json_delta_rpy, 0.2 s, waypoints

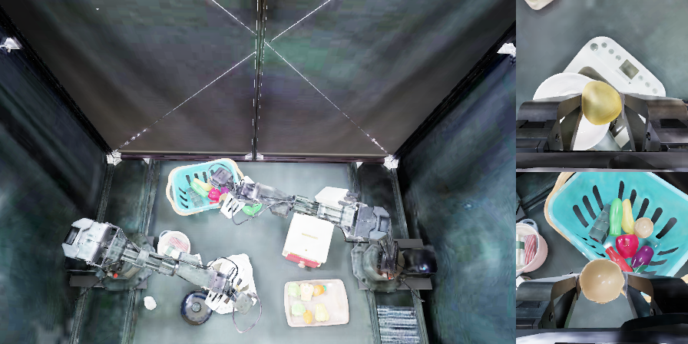R 180 103 195, 21 50 -84, 84 -54 -11, 38. L -101 68 109, -7 -30 -95, -81 57 -12, 30. Camera -187 28 1252, 41 -3 -91, 0 -100 4

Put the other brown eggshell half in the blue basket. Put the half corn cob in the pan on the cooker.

{"right": {"position": {"x": 25.5, "y": 26.9, "z": -6.2}, "rotation": {"roll": 3.7, "pitch": 1.2, "yaw": -6.8}, "grip": 0.44}, "left": {"position": {"x": 19.8, "y": 9.4, "z": -9.4}, "rotation": {"roll": -0.7, "pitch": 1.1, "yaw": 7.7}, "grip": 0.32}}
